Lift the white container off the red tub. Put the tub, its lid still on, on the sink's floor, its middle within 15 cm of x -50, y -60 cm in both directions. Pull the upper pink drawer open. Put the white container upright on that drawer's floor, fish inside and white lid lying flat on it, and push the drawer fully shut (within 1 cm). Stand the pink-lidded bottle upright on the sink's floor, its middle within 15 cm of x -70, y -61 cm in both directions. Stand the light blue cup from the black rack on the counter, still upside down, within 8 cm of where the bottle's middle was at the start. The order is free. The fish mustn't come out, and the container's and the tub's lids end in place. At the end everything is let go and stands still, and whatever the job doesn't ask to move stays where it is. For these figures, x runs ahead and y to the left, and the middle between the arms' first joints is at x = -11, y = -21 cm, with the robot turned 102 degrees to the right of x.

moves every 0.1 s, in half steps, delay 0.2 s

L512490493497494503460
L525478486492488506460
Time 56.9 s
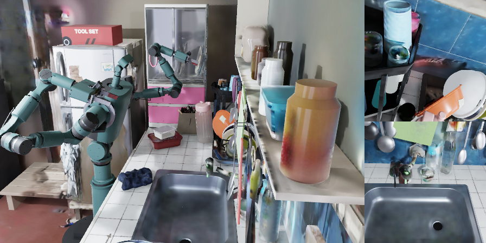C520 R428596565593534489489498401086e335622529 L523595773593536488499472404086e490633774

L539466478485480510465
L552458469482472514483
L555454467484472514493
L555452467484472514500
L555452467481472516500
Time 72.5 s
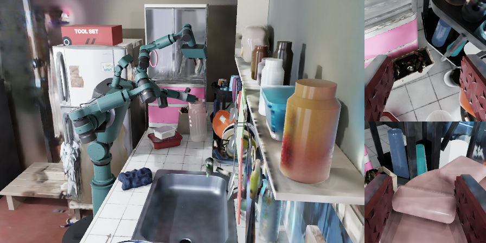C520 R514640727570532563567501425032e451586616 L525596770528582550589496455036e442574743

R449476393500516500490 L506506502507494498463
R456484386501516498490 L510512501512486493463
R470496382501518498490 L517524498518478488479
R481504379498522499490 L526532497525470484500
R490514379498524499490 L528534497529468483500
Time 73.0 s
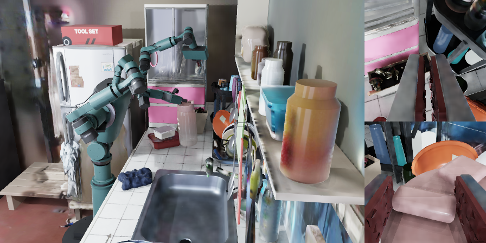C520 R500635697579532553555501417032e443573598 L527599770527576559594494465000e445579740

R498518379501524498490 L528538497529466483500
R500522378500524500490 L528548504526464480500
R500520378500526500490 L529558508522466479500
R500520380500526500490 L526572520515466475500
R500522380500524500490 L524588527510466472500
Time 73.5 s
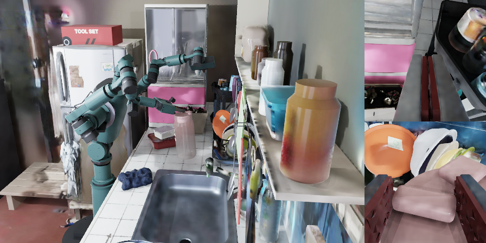C520 R499641664589532532534500406032e439571584 L535609770516553583598480495000e458596735

R500522378501524498490 L518592534502470471500
R498522379501524498490 L516594540496476470500
R498522379500524500490 L512586539496478470500
R500520378500524500490 L511584536495480472500
R498520377500526500490 L507566529495486480500
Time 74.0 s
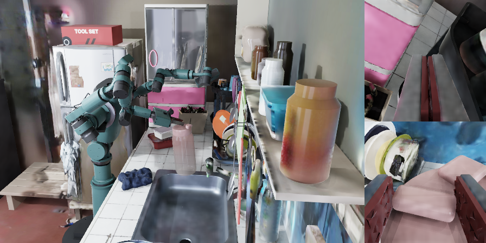C520 R498647630594532511512500401032e437573570 L540633780506549587585451521000e465608734

R498522377500526500490 L503544519495490486500
R498522379500524500490 L502520509498494493500
R498522379500524500490 L501504502
R498522377500526500490
R498522377500526500490
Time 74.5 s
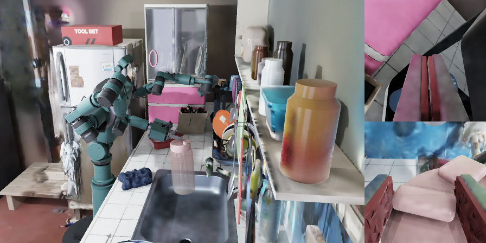C520 R498654597594532489488500401032e431578554 L541643784505551586576443530000e465611733

R498522377501524498490
R498522377500524500490
R519526393500510500490
R538530407
R557534427500484500490
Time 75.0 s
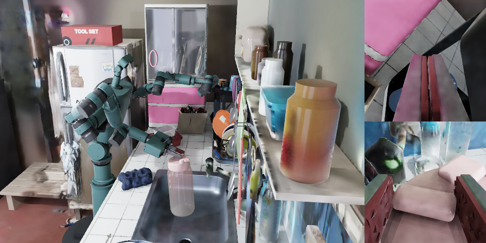C520 R499660565590533471470500405032e420585538 L541643784505551586576443530000e465611733

R573536447500470500490
R564534462499472498490
R554532471499476498490
R531532486500486500490
R515528492498494501490
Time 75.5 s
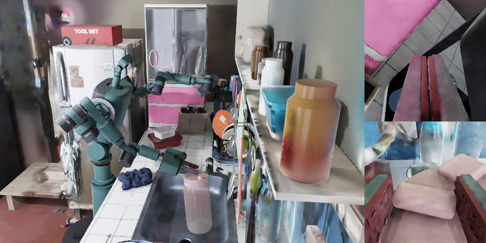C520 R516670552595532492491501400032e409593526 L541643784505551586576443530000e465611733

R507528498
R503530497
R502530501
R500528500
R500516500
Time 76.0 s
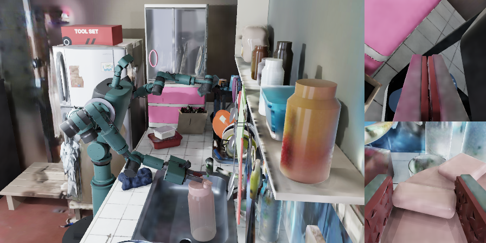C520 R518678550594532494493500400032e413597525 L541643784505551586576443530000e465611733

hold
hold
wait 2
R500500500500500500518 L502506517
R500500500500500500518 L505512536
R500500500500500500512 L509516558500496500500
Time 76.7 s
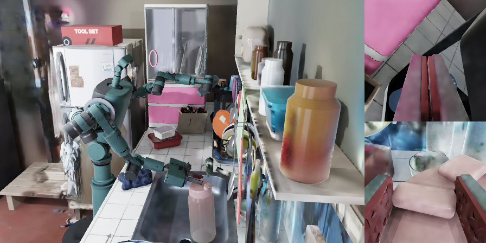C520 R518679551595531494494500400037e415599525 L541644786505551586577443530000e466611734

L511520574
R487486501 L506518560500496500500
R475470501 L502510540
R462454510500500500487 L496504522
R453442520498500501487 L490502508
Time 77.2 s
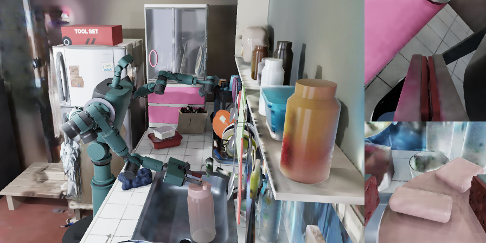C520 R516676551595531494494500400049e413596526 L543648801502551586576443532000e467610736

R464454563491500510495 L489500503
R476468603483500518500 L487500501
R479476623480498521500 L494500500
R480478627481498524500
R479484629487494525500
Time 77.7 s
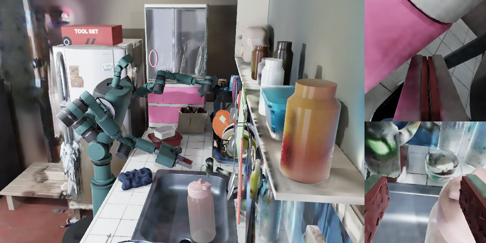C520 R506666570590542490494487401038e411583536 L541649802504551586576442531000e466610735

R479490631493490527500
R479502631502488530500
R480512633512484532500
R481524630524480534500
R480530627532478536500
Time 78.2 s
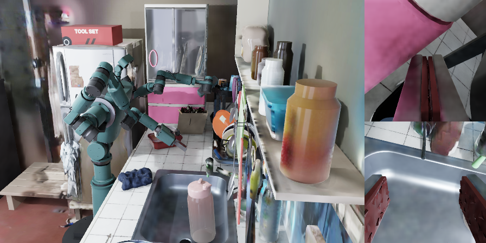C520 R500666606576566497509486401038e422567562 L541649802504551586576442531000e466610734

R478536625535476539500
R480538627537476539500
R480538625539476540500
R478538625539476540500e531490629
R479538623537478539500
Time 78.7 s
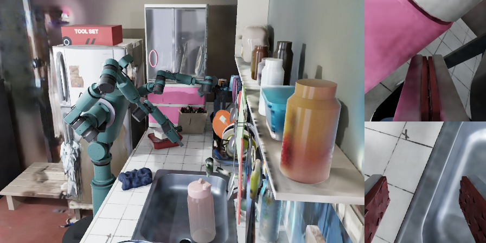C520 R495675642544582538530527408038e430567574 L541649802504551586576442531000e466610734

R478538625536476537500
R477540622537474539500
R476540624537474539500
R476540624537474539500
R474538624539474540500
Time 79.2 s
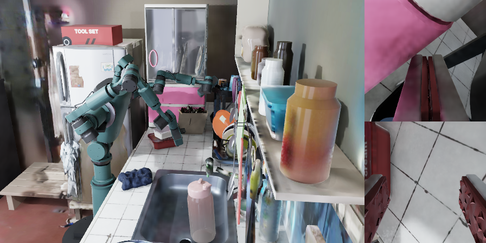C520 R490685676502570572531568433038e448581595 L541649802504551586576442531000e466610734

R477536608534478534500
R480532594529482531500
R486522567519486522500
R488514542513490514500
R497506520507496506500
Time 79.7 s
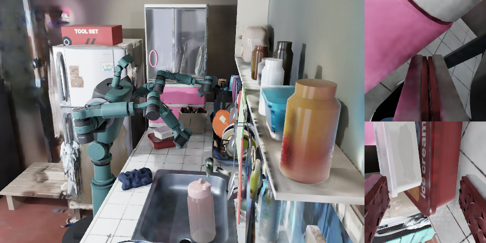C520 R484693703469542585517591461038e465610604 L541649802504551586576442531000e466610734

R499502504
hold
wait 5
R492514514 L494500484
R484528527 L492500469
R475540539500498500500 L492500454
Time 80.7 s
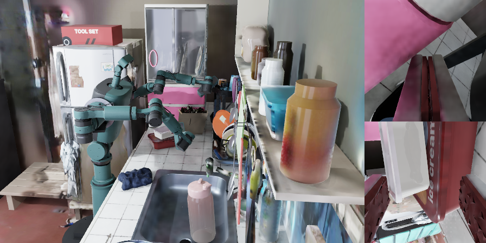C520 R484695706467539586515592464038e467618609 L541649801504551586576443531000e465610734

R470546548 L491500442
R474538543500498500500 L490500439
R480528534 L490500439
R486520529 L491500450
R486514527 L493500465
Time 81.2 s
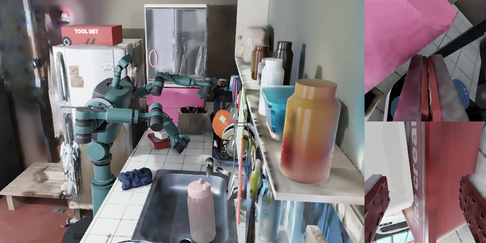C520 R477705717466539585515592464038e467625615 L540649785504551586576443531000e464612732

R489512526 L494500484
R489512524 L497500497
R492506512
hold
hold
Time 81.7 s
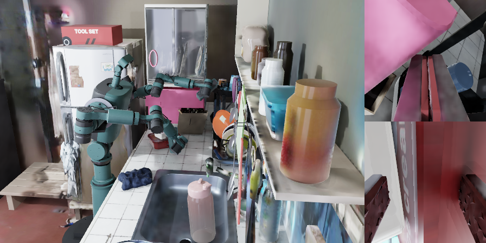C520 R475708723466539585515592464038e466629619 L539649781504551586576443531000e464613731

hold
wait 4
R500500500500498500463 L501484502496504505500
R500500500500498500463 L507470504491512510500
R500500500502500501478 L510448509485522517500
R500500500500500500483 L513434512481530524500
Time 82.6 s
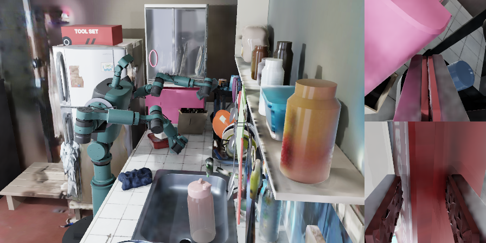C520 R475708723465540585516592464018e466629619 L539646781505554584580447529000e462609731

R500500500499500502483 L485454523478536529500
R500500500500500500483 L456480532476540535500
R498498483 L446484529478542535500
R496498468 L446486529478542533500
R494498453500498500488 L451492526479536530500
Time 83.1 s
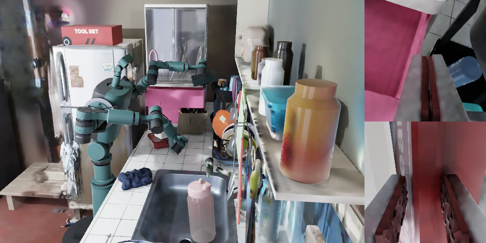C520 R475707722466539586515592464013e467628617 L533637788511573568598481504000e453592733

R494498440500498500488 L456496525482530526500
R492498429500498500488 L473526515489518516500
R492498425 L490554506494508507500
R492500425 L494552486494514507500
R492500425501498498490 L495538472490520506500
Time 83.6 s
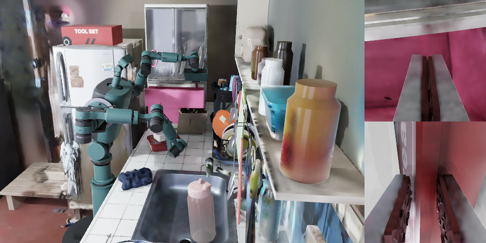C520 R472707706464539585515592464013e468623607 L523642793510583554598500482000e443580736

R492500423 L495518449483536508500
R492500423500496500490 L494504430478548511500
R492500423 L494498422475550510500e460444539
R492500423 L493498421474554512500e469442552
R492500425501498498490 L489496420477554516500
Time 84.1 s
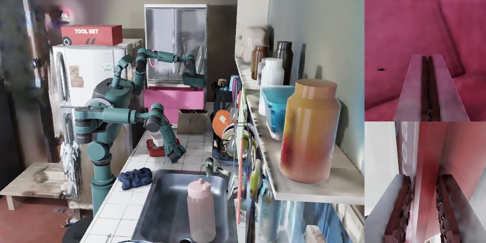C520 R470707685462539584516592465013e468619594 L522647778519592535585503447000e438575739

R492500425 L491498421480552519500
R493500436 L491500421482554522500
R495502449500498500490 L489500420483554524500
R495504459 L490492429485548523500
R495504464 L492484440485542523500
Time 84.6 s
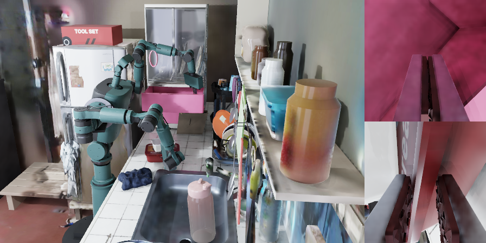C520 R467707667461538584516592465012e467616583 L520647757511599508545502411000e439566753

R498502479 L492452469488520520540
R500502494 L489424495494498515540
L455430475492476514540
L422446445489458516540
L410452434489454516537
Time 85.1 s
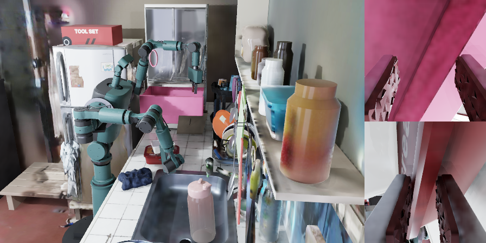C520 R466707663461538584516592465012e466616580 L514634747493600496537499407048e444565761

L407456431490452514520
L409484423487456517500
L413514418484462521500
L436556424485478519500
L460588433485492517500
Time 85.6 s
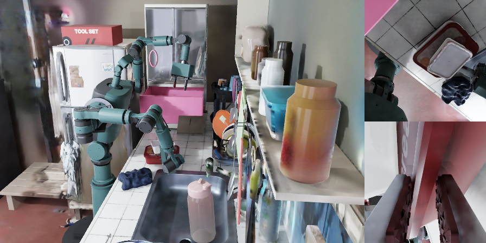C520 R466707663461538584516592466012e466616580 L489628727481596479573500432085e433562755

L473604441485500517500
L480610445484504514500
L483612448486504515500
L483612448486504515500
L481614447486506515500
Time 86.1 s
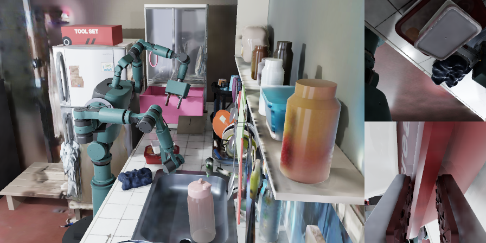C520 R466707663461538584516592466012e466616580 L481655710468588465573500432085e437567749

L481612449485506517500e580550495
L484604452486504515500e579554499
L485596456486504513500
L488568468491502510500
L491544481496500507500
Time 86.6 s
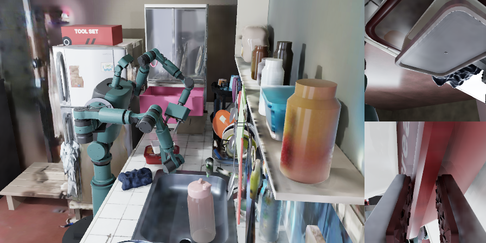C520 R466707663461538584516592466012e466616580 L477684697455578456570499428085e454579746

L496522491
L499506498
hold
hold
hold
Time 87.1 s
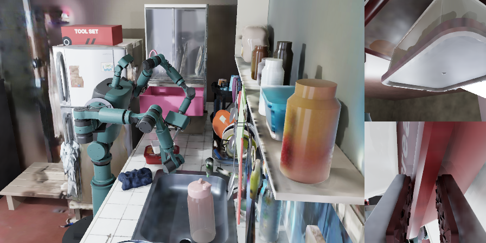C520 R466707663461538584516592466012e466616581 L476690694452575454570500428085e460583746

R518498503 L505482504
R536496504 L510464509
R550498506500506500490 L517436515
R561500506500510500490 L523412521
R564500507500508500490 L529396524
R564500507500508500490 L532386525498502499500
R552500506500508500490 L531384529
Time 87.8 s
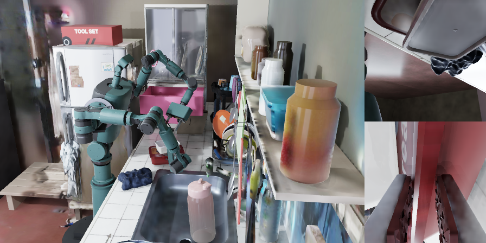C520 R480707664464539585515592465012e467619583 L481671698452575454570501428085e457578751

R542500505500506500490 L531388531
R524500504500504500526 L530392543501496498500
R508500502500502500526 L530396556501494498500
R502498501501500502516 L529404568500490500500
L528412578500488500500
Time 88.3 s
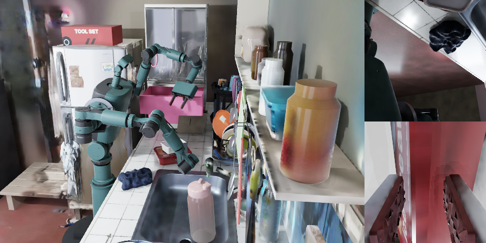C520 R489708665468539586515592463036e468623584 L489640709453575453571500429085e454570762

R506490485 L525424575500488500500
R513482468 L522434570498488499500
R520468464490506491540 L515452550498492499500
R524452467478512482540 L509468534500494500500
R529428479466520472535 L504486516
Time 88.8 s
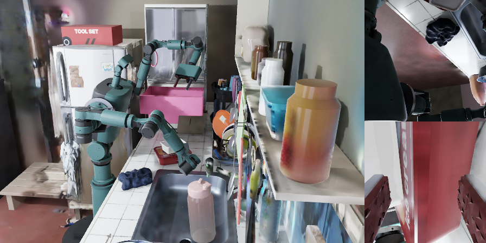C520 R491705659470543585516590460052e465615583 L496621728459575448578499437085e453566774

R532416488456524463516
R532406490450526455500
R528402489445526452500
R481428501448510448500
R436456516448490448500
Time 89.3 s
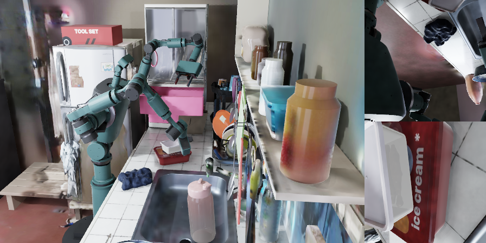C520 R499682654510579561530556423086e445578589 L496620730460575448579500438085e453565776

R401494527459476462500
R383524532469464471500
R391530528477466479500
R403526527482470483500
R430520520489480489500
